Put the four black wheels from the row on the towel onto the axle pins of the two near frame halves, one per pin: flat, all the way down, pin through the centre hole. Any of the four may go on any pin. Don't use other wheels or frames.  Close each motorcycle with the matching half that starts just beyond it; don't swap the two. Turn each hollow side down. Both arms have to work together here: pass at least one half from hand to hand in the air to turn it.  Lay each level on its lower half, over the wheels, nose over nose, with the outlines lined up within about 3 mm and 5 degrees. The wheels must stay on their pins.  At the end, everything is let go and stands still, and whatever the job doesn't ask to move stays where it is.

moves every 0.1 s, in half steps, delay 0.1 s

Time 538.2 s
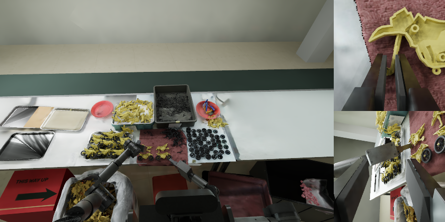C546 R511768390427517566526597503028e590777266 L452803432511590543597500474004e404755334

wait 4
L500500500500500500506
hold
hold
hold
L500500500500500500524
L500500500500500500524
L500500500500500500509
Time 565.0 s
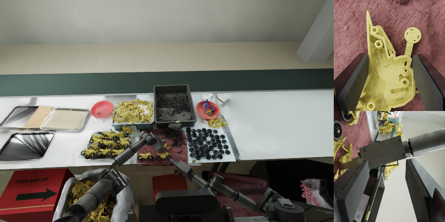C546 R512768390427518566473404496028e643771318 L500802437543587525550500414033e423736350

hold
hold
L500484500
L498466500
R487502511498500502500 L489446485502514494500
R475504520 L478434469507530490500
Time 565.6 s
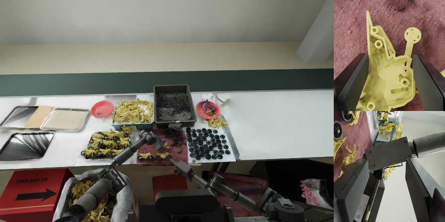C546 R511768390427518566473404497028e642771318 L500798436545586524548500412033e420736350

R460506534496500506500 L459428449511548485500
R449506541494500508500e445506517 L450424431511560479500
R447508545496500506500e439506518 L444426432511560477500
R447508545496502506500 L446428437511558479500
R460506534498502500500 L463450458509538487500
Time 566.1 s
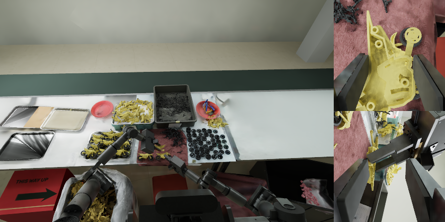C546 R501771400427518566477403501028e632772322 L491779419566575503500505400033e402735349

R471502522502500498500 L477468481504520492500
R483500513 L489484487502512496500
R490502507 L494490496502506496500
R496500504 L496496498
hold
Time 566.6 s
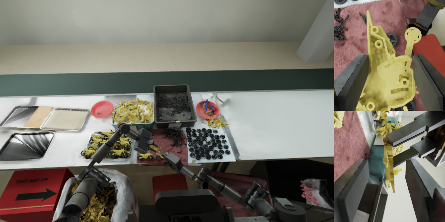C546 R496771405427517566478403501028e626771326 L487773414570571495484509402033e397733348

hold
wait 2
R491504509504500496500
R483506519506498494500
R479506521506498494500
R479504523506500494500e475498508
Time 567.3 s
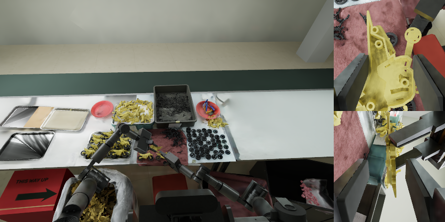C546 R494772407427517566475403498028e624770327 L487772414571571495484509402033e397733348

R485500515e478502501
R489498509
R496498504500500502495
R498500502502500500495
R500500500500500500489
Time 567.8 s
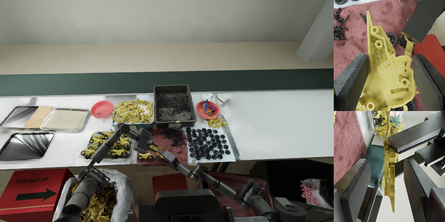C546 R490773410427517567473404495024e620770329 L487772414571571495484509402033e397733348

R500500500500500500489
R500500500500500500491
R500500500500500500492
R500500500500500500494
R500500500500500500495
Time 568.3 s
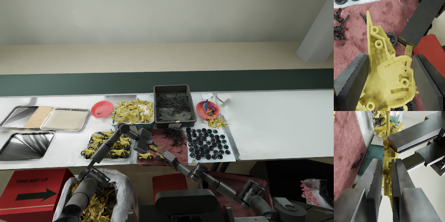C546 R490773410427517567473404495005e620770329 L487772414571571495484509402033e397733348

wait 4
R500500500500500500505
hold
hold
hold
L500502500500500502517
L500502500500500502517
L502500500500500500507
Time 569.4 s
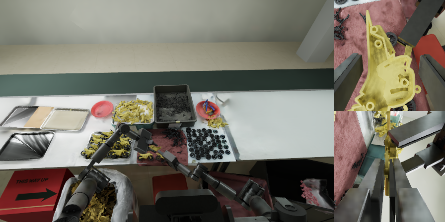C546 R491773410427517567473404495003e620770328 L487773414570571495483509402047e397733348

hold
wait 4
R500500500479504519500 L494484500
R500500500460510538500 L490468499498498500500
R500502500436516558500 L488456501490466499500
R498504498419518575500 L486452503480438501500
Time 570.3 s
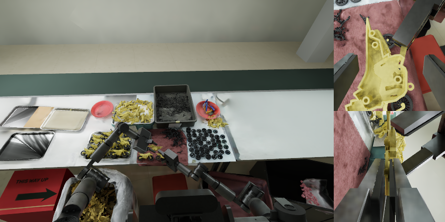C546 R491772411427517567493402516003e617772324 L486768414571571497489507401050e396733348

R500504498415518579500 L484460495476426501500
R500504498415518577500 L486462497474418500500
R500504498415520577500 L488468495474418500500
R498504496415520579500 L492470496474418500500e537532492
R498504496413520579500 L500490498474418500500e566536498
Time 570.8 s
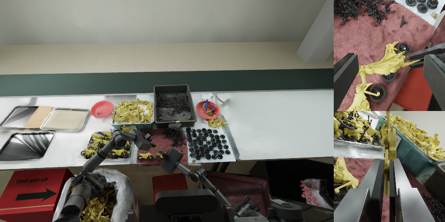C546 R491772411427516567557460572003e605777308 L481757416559575530561483422050e390739342

R498504498413520579500 L514506499474418498500
R496500498415520579500 L516522499472418500500
R496500496415518579500 L520526499472418500500
R496500496415520581500e427482449 L520528499476426501500
R496500498415520579500e433478458 L522526497478436501500
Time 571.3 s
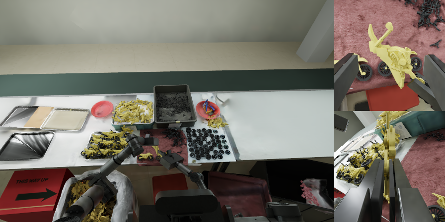C546 R491772410427516567560563549003e586777292 L480761417527585545596472496050e410745343

R496500498432514562500 L522526497486462499500
R498498498447512549500 L526522498496488498500
R498498500472508526500e498500498 L514516497
R498498500494502508500e531514514 L506512496498498500500
L502504500e492492507
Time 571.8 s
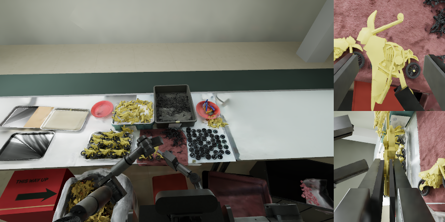C546 R490772410427516567526597504003e575773285 L484767416516589543594472521050e422746344

Le490490507
L496500502
hold
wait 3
L500512500498496502500
L502524500496490502500
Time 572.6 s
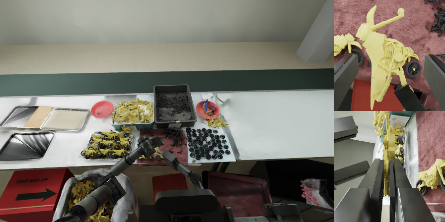C546 R490773410427517567527596505004e578774287 L484768416516589542594473523050e422746344

L502526500496490502500
L504522500496494502500
L504518498
L502514498498496500500e494498504
L500508500500496500495e492496503
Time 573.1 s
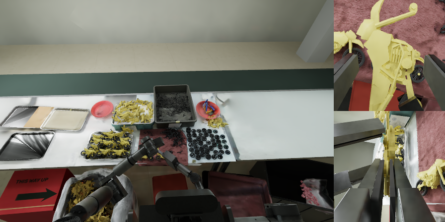C546 R490773410427517567527596505004e578774287 L485773416512591540592474529050e423746344

L498502502500500502495
L500500500500500500492
L500498500500500500492
L500500500500500500492
L500500500500500500492
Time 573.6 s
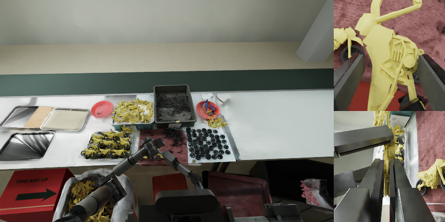C546 R490773410427517567527596505004e578774287 L485774416512591540592475530040e423746344

L500500500500500500492
L500500500500500500492
L500500500500500500492
L500500500500500500495
L500500500500500500495
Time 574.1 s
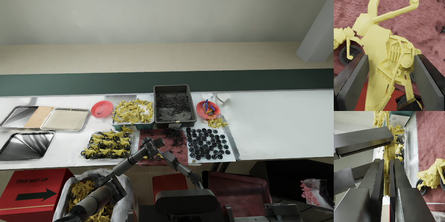C546 R490773410427517567527596505004e578774287 L485774416512591540592474530034e423746344

L500500500500500500506
hold
hold
hold
R500500500500500500519
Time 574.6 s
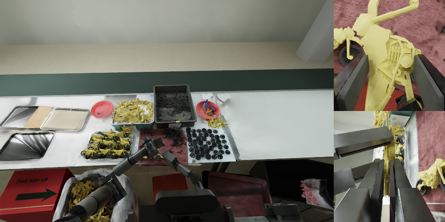C546 R490773410427517567527596505004e578774287 L485774416512591540592474530034e423746344

R500500500500500500519
R500500500500500500507
hold
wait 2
R511498489500500500506
R521496479500500500506
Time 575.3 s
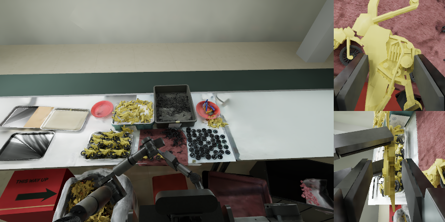C546 R490772410427516567526596505024e579775286 L485774416512591540592474530034e422746344

R549492455e548520463 L489504509500502500500
R568488436e569526446 L481506517
R579492427498500498500 L487514511504526504500
R579492427 L500520502506550506500
R556496445e553510453 L507528490507568508500
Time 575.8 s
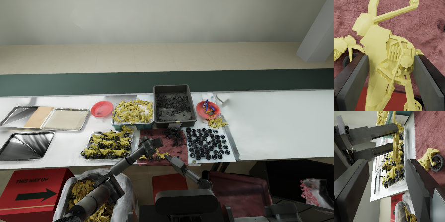C546 R504768396427516566526597505028e589778275 L484776417516590539596476516034e418746344

R538500464e546508475 L513532483509580511500
R517504483 L515534481509582513500e464498498
R506502496 L515532483509582513500e480496499
L521532481507582510500
L519532481507584512500
